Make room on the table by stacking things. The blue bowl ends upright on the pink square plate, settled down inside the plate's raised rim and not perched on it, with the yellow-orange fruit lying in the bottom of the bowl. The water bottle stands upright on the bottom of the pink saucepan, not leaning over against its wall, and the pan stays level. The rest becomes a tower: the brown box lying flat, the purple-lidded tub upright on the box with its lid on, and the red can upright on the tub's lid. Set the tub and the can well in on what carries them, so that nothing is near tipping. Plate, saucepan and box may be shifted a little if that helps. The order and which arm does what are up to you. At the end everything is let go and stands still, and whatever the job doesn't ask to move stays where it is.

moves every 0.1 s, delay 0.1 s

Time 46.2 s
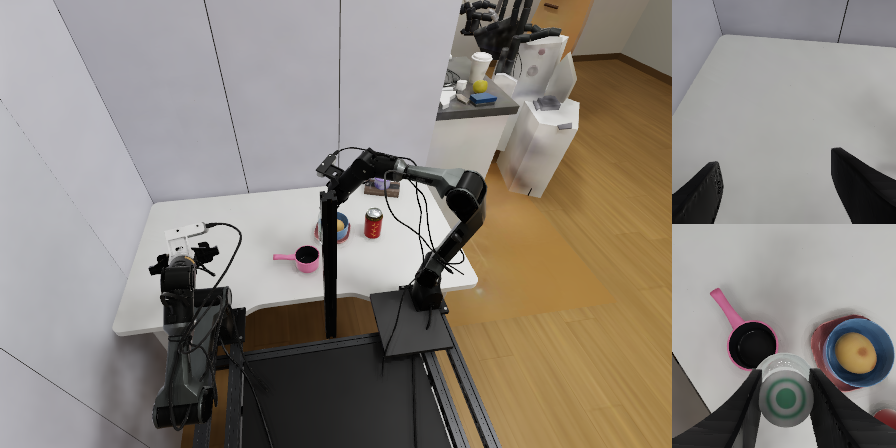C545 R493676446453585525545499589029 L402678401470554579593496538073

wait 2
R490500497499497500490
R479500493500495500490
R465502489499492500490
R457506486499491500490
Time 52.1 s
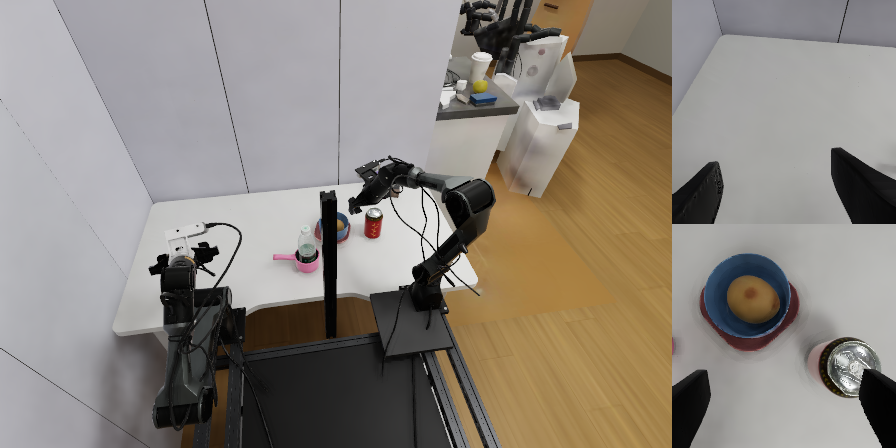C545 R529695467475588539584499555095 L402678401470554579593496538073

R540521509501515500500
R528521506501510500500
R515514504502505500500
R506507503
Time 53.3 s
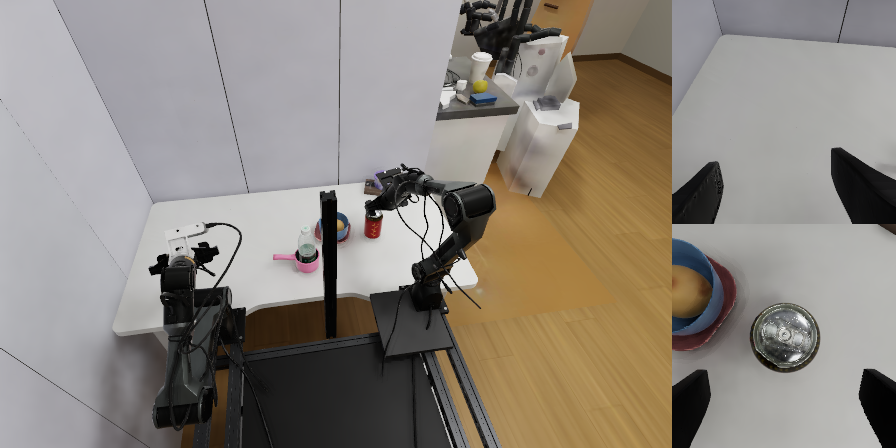C545 R541702470481588544591500541095 L402678401470554579593496538073

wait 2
R498510504
R496520508
R494532514
R492540518
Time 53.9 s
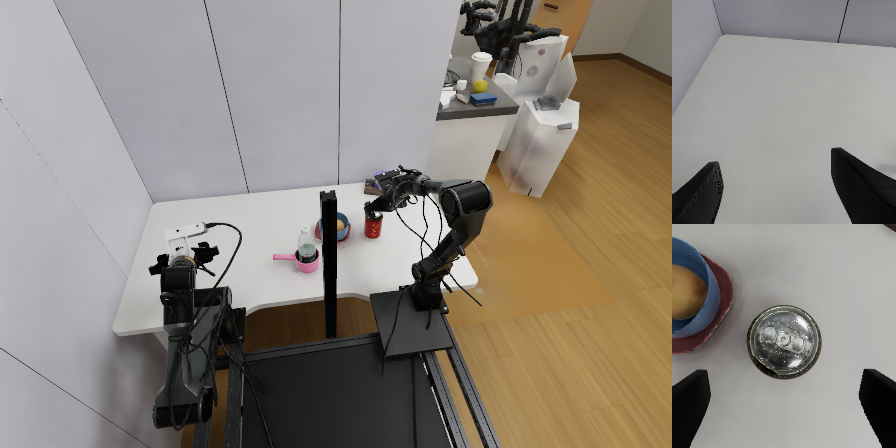C545 R540707472481588543591499542095 L402678401470554579593496538073

R492539518
R492534517
R494524513
R495518510
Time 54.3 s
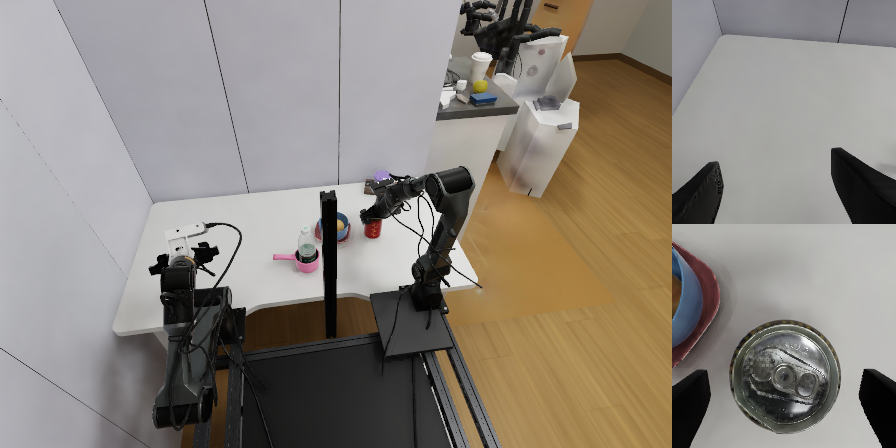C545 R537720477481588543591499542095 L402678401470554579593496538073

R497510506
R499504503
hold
hold
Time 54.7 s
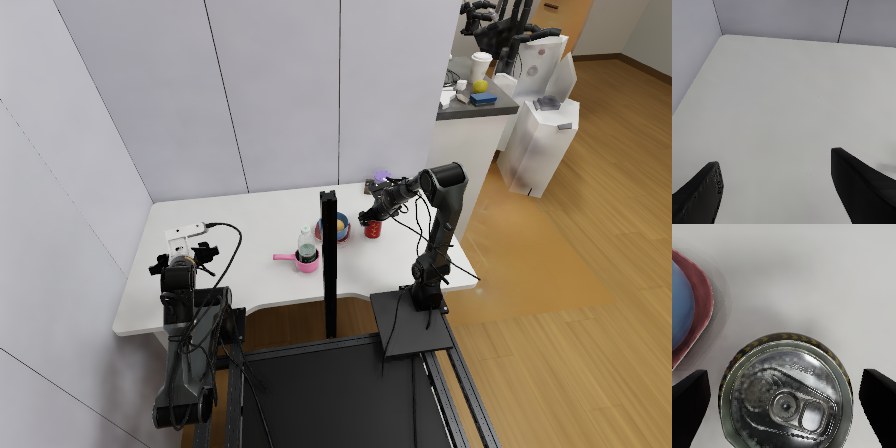C545 R537722478481588544591499542095 L402678401470554579593496538073

hold
R499500501499500500460
R499501501499500500460
R499500501499500500460
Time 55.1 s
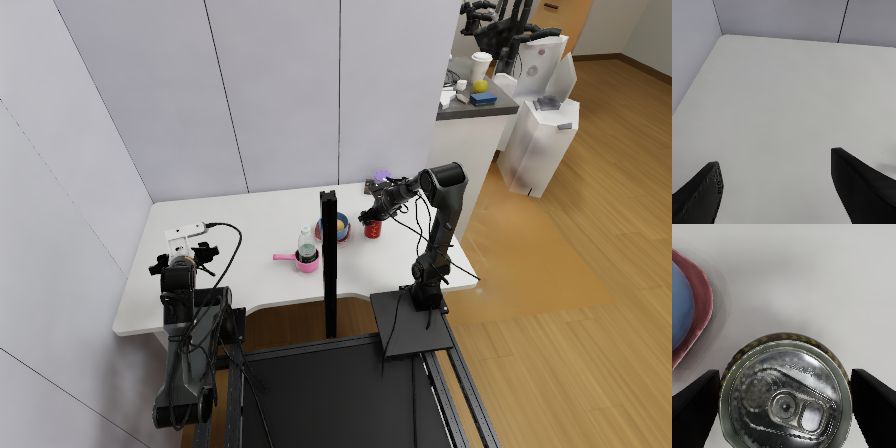C545 R537722478481588543591498542065 L402678401470554579593496538073

R500500500499501500460
R500500500500500500460
R500500500500500500460
R500490502
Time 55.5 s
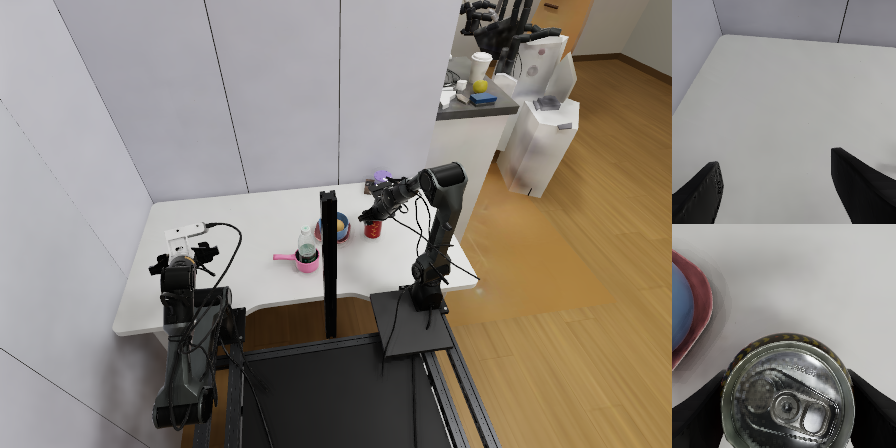C545 R537722478481588543591499542066 L402678401470554579593496538073

R501480504
R505468514500504500490
R508456527503506501490
R513448545505509502490
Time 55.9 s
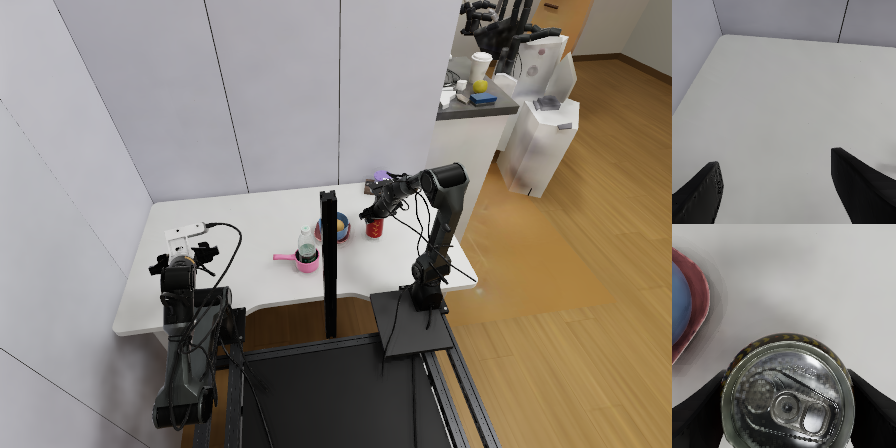C545 R539718480484591539592499540066 L402678401470554579593496538073

R518446556506512502490
R521449563505512502490
R523455564504512501490
R523459562503511501490
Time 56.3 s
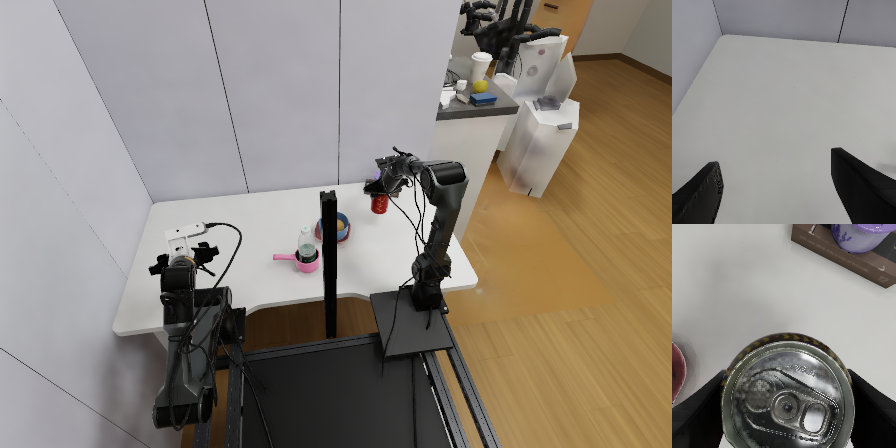C545 R545703500489589544596498527066 L402678401470554579593496538073

R522461560503510501490
R520465553503508501490
R517468546504507501490
R512473534504505502490
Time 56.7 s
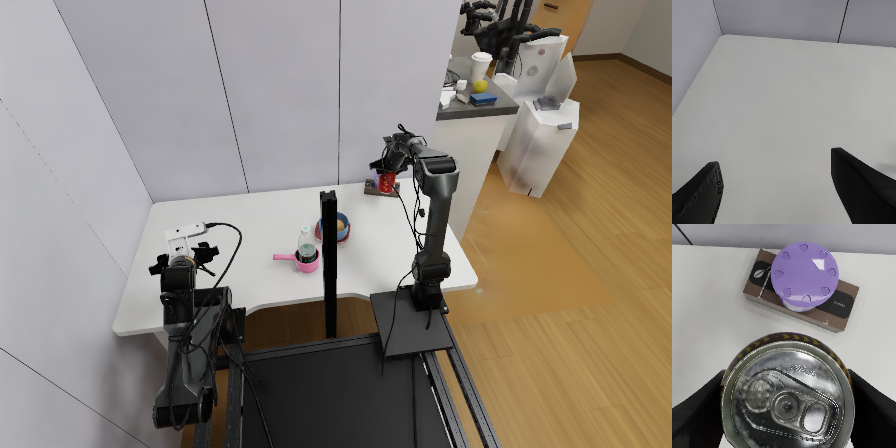C545 R553696519494589545598498518066 L402678401470554579593496538073

R509476527504504502490
R505480517504503501490
R502482509504502501490
R500484505504501501490
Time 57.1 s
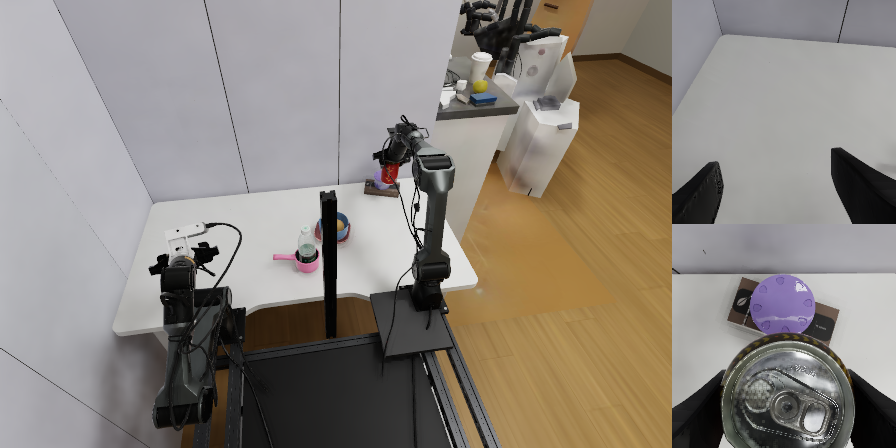C545 R555694525495589545599498515066 L402678401470554579593496538073

R499484504504501501490
R499484504505501501490
R499484504505501501490
R499485504504500501490
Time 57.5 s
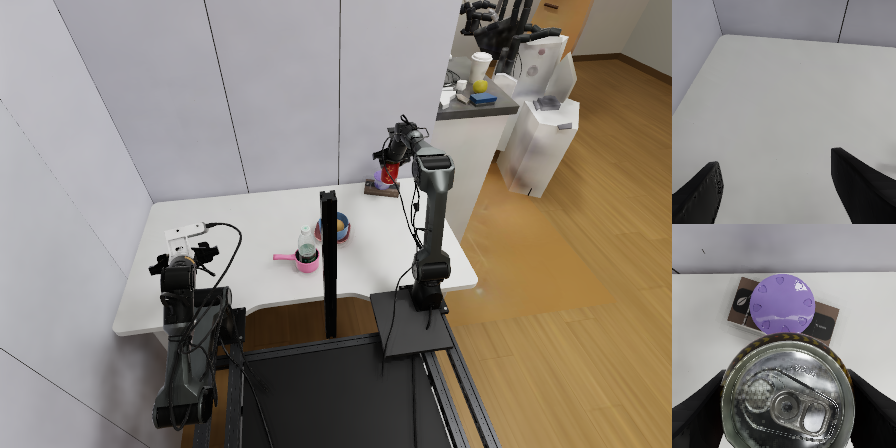C545 R555694525495590544599499514066 L402678401470554579593496538073

R499486504504500501490
R499489503504500500490
R500494501
R500498501
